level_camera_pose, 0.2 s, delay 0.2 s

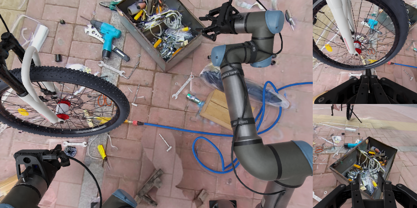R 189 901 464, -71 63 31, 29 -14 95, 45. L -334 763 -56, -2 87 49, 100 2 1, 0. Camera 1199, 0 99 13, 100 0 0
R547725366429563531529486595045 L417691236498587549600502501000

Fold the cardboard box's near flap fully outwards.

R581736340426560530557533575045
